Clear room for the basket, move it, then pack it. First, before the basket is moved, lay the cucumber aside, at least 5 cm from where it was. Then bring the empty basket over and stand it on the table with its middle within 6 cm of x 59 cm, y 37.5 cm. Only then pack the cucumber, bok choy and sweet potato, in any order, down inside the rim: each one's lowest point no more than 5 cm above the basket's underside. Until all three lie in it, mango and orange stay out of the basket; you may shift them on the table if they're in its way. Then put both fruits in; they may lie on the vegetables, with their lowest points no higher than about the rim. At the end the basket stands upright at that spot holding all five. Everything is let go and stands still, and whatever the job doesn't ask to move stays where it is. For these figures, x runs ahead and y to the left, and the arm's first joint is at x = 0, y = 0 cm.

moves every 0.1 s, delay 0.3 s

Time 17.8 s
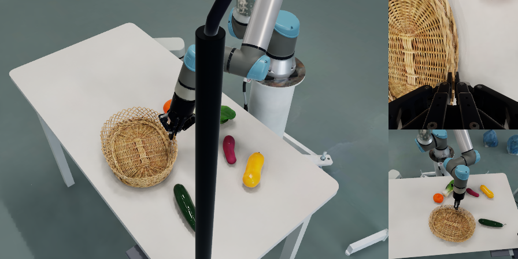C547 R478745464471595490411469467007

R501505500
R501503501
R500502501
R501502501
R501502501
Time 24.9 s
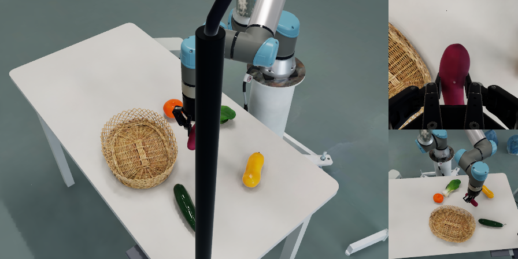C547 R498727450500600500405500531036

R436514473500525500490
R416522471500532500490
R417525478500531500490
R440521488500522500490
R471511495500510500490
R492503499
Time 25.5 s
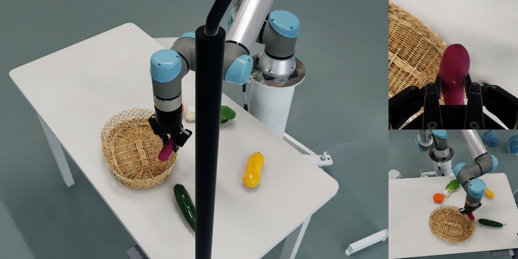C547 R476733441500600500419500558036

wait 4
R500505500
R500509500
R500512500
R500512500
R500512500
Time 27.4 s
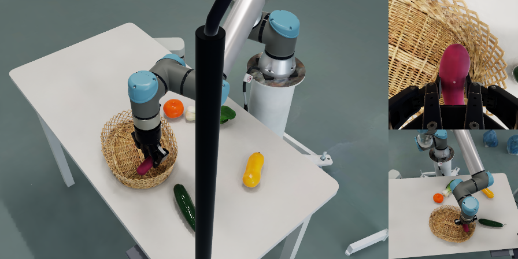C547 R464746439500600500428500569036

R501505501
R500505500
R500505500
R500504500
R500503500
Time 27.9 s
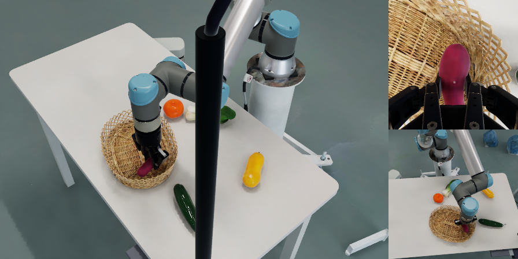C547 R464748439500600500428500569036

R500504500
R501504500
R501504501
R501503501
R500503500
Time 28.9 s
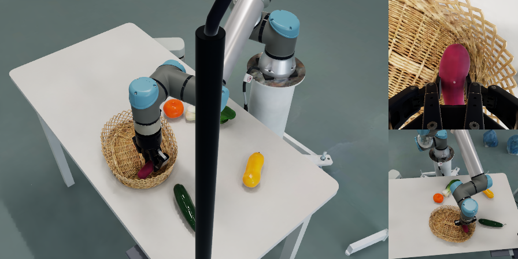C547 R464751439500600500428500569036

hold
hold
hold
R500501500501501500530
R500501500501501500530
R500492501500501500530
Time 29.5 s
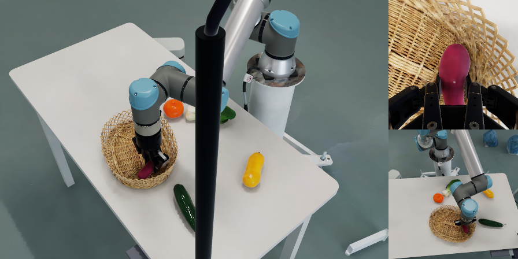C547 R464752439500600500428500569036

R501484500500500500524
R502470499500499500510
R502462497500498500500
R509459487499490500500
R516462478499483500500
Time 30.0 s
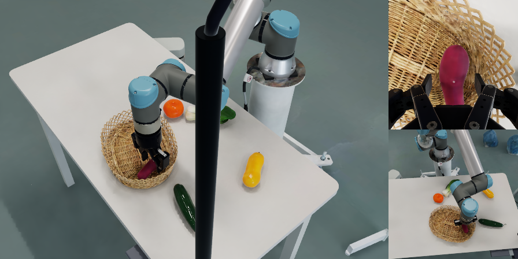C547 R465749439500600501428499569066

R522466470500478500500
R523467470500478500500
R515479480500486501500
R507491492500494500500
hold
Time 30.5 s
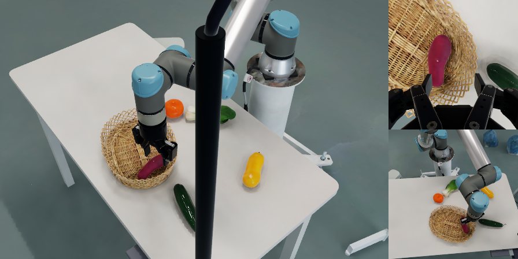C547 R470733432500600501415500553065

R500498500
hold
hold
hold
R501500498500498500500
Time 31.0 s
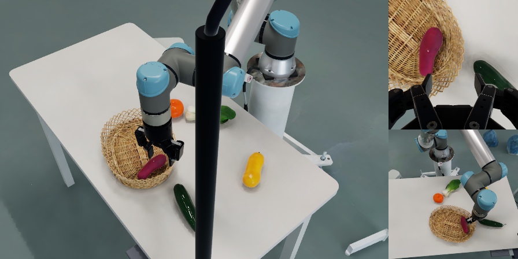C547 R473730428500600501411500545065

R505503492500493500500
R510508484500485500500
R516514476500477500500
R520517471499472500500
R524519468499468500500
R526521467500467500500
R527521468500466500500
R525520471500469500500
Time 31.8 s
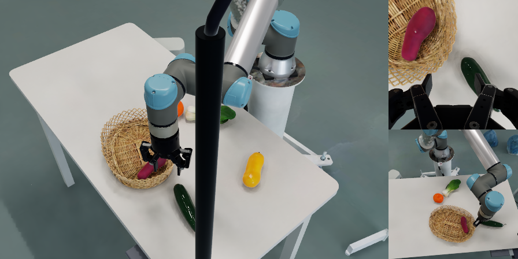C547 R479734419500600500401500516065

R522518475500473500500
R518515480500479500500
R512510487500486500500
R506505494500494500500
R502502498
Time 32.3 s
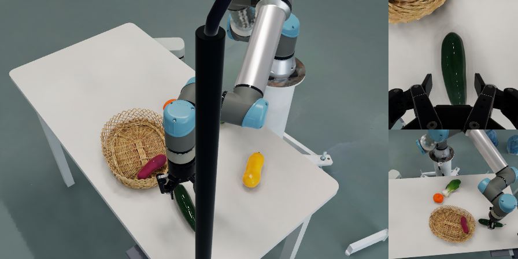C547 R490742406500600500405500468065

hold
hold
hold
hold
hold
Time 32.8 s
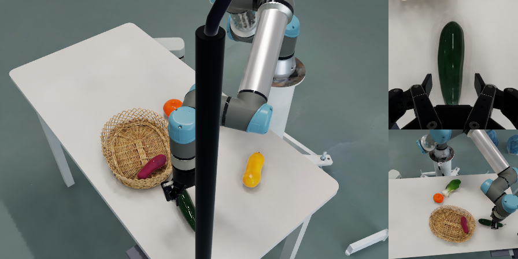C547 R492744404500600500408500461065

hold
hold
R500511500
R500531500
R500539501
R500526501
R500508501
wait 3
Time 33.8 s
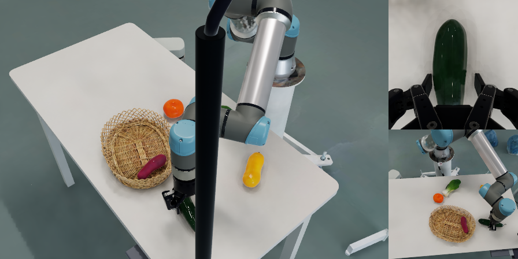C547 R492754404500600500408500461065

R500501501500500500460
R500500500500500500460
R500500500500500500460
R500499500500500500460
R500500500500500500460
R500500500500500500460
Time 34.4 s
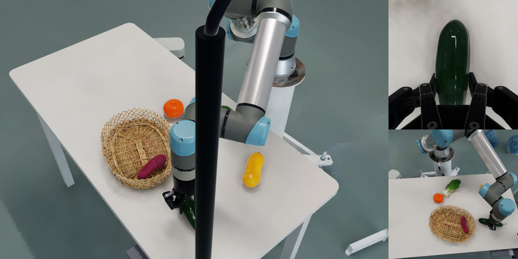C547 R492755404500600500408500461046

R500491500500500500460
R500482500
R500466499
R500456499
R491452508499499500490
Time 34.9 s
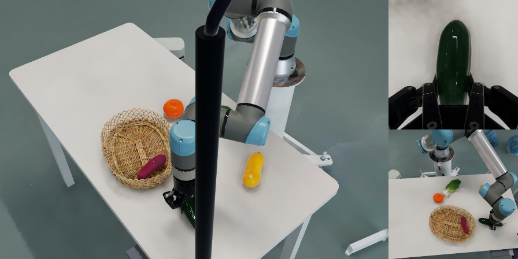C547 R492754404500600500408500461042

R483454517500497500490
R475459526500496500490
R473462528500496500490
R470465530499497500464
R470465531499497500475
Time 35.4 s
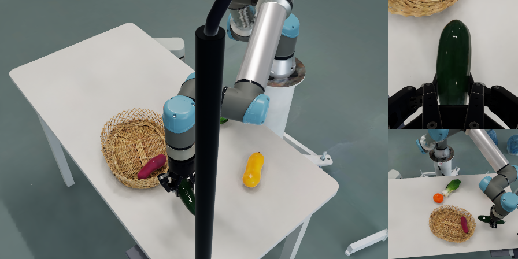C547 R488736408500600501409500458039

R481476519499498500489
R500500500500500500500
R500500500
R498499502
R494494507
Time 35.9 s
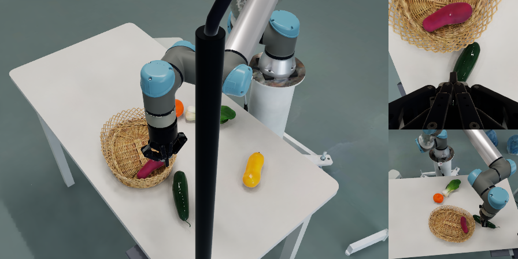C547 R477723420500600500411500454000

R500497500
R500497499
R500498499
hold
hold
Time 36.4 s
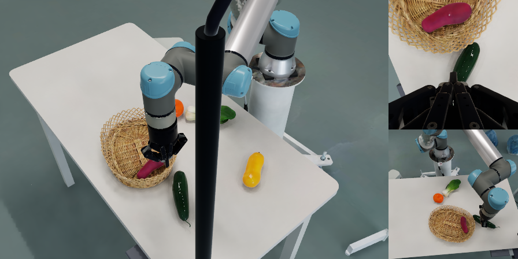C547 R477723420500600501411501455000

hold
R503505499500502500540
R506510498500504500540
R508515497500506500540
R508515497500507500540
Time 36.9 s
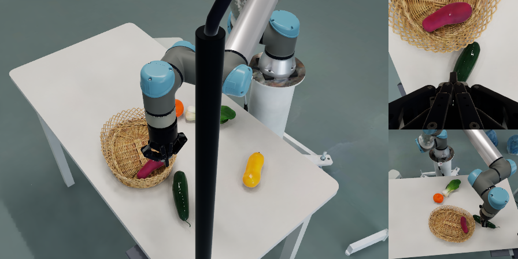C547 R477723420500600500411500455000

R507516496500508500540
R505512498500505500534
R505512498500505500522
R506513498500505500509
R507514497500507500500
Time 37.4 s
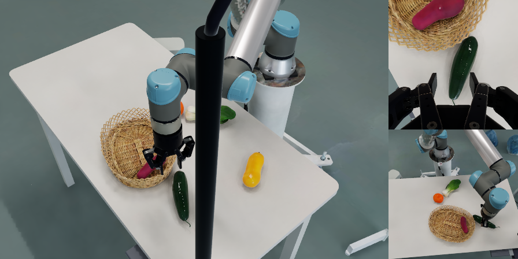C547 R480728418500600500407500464058

R507514497500506500500
R506514498500505500500
R505513498500504500500
R504511499501504499500
R504509499501504499500
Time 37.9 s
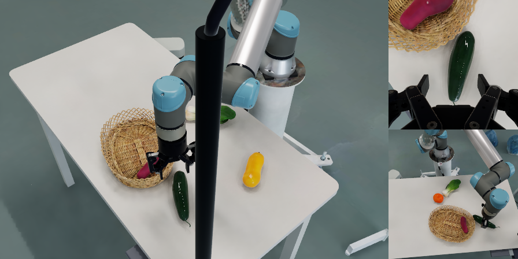C547 R483733417500600499404499473074

R504509499501503499500
R504508498500503500500
R503509499
R503508499500503500500
R503508499
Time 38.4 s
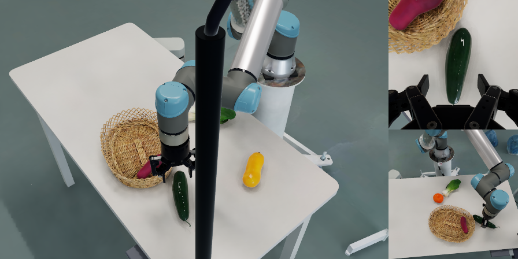C547 R485736416500600500402500478074

R503507499500503500500
R502507500
R502506500501502500500
R502506500
R502506500501502500500
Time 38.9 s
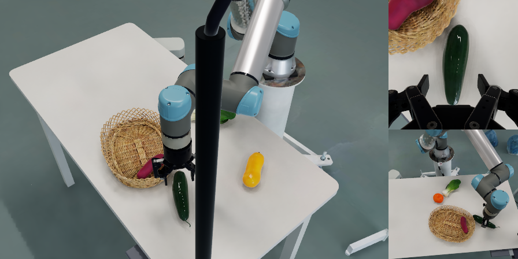C547 R486739416500600499402500482074

R501505500
R502505500
R502505500500501500500
R502506500
R501506500500502499500
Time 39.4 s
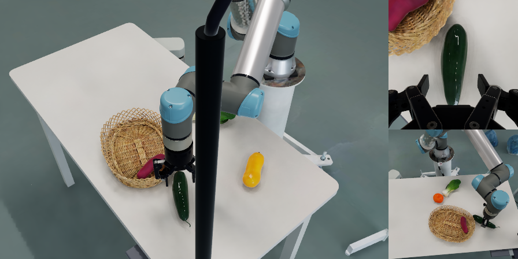C547 R487740415500600499401499484074

R501504499
R501505499
R501504500501501500500
R502505500
R502504500500502500500
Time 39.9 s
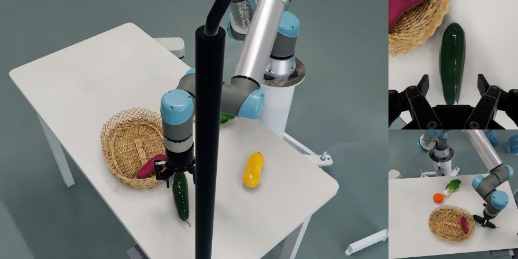C547 R487741415500600499401500486074

R501504500
R500503500
hold
hold
hold
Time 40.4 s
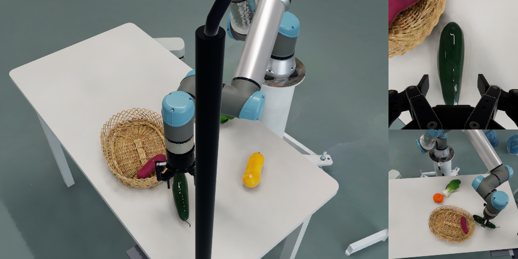C547 R488742415500600499401500488074

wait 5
R500513500
R500536501
R500546502501500500500
R500530502
R500510501
hold
hold
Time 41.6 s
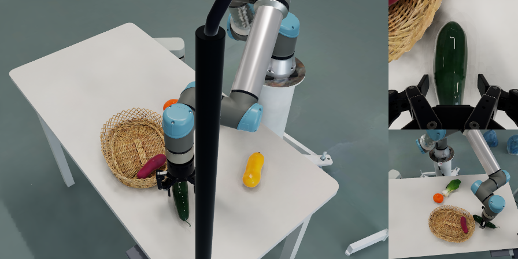C547 R488753415500600500401500488074

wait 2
R500500500500500500460
R500499500500500500460
R500499500500500500460
R500499500500500500460
R500500500500500500460
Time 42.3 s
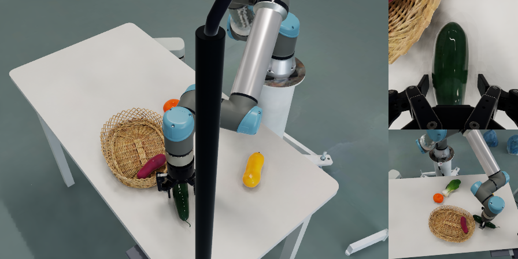C547 R488755415500600500401500488066

R501500500500500500460
R501500500500500500460
hold
hold
hold
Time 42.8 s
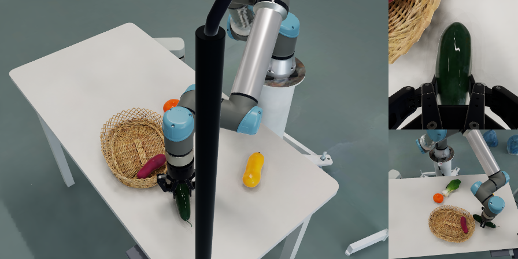C547 R488755415500600500401500488044

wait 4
R500499500
R500489500
R500478500
R500460499
R500450499
R496442503499498500490
R492441507499496500490
R479446518500489500490
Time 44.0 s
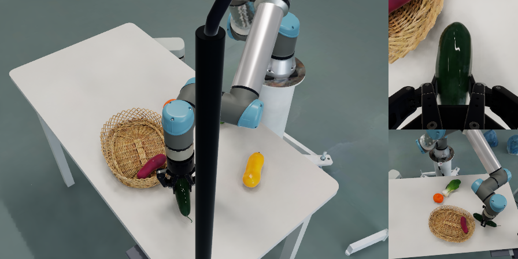C547 R488747416500600501401500488044

R470453527500483500490
R476472521500486500490
R490487509499494500490
R500497499
hold
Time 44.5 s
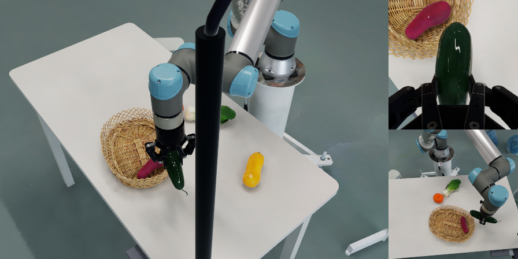C547 R480724422501600501403501474044

R500497500
R500497500
R500498500
hold
hold
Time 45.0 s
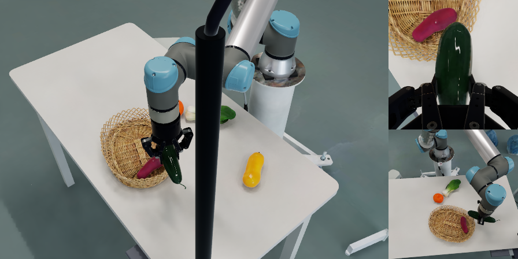C547 R479723424501600500404501471044

hold
R494503503500499500490
R480510514500496500490
R460521529500492500490
R445532544500489500490
R437538554500487500490
R438539559501486500490
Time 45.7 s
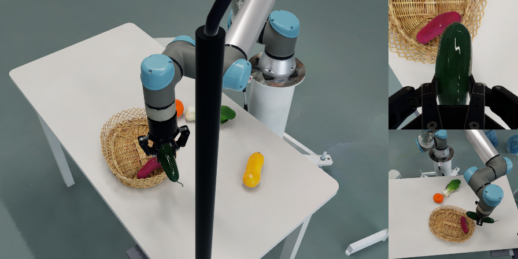C547 R475723426500600500405500468044

R444537558501487500490
R456530550501489500490
R472521534500493500490
R488512516501497499490
R498506505
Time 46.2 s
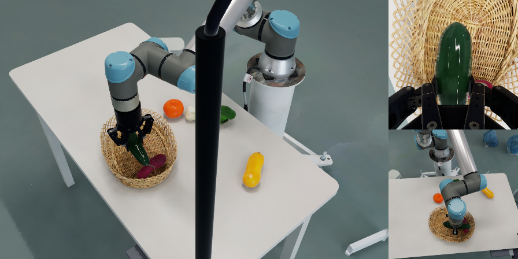C547 R449738450500600500413500450044

R501504501
R500503501
R500503500
R500503500
hold
